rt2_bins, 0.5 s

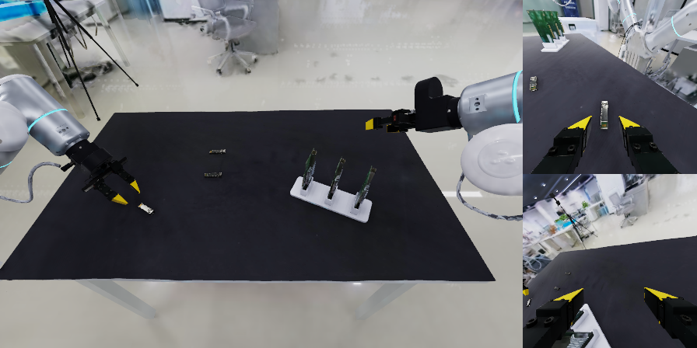R 696 -313 186, 60 48 -64, 29 -87 -38, 85. L 620 392 47, -39 -59 -71, -84 55 0, 38. Camera 195 18 590, 66 -1 -75, -4 -100 -3

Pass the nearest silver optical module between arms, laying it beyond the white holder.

0 128 128 128 128 128 128 0 126 125 124 128 128 128 141
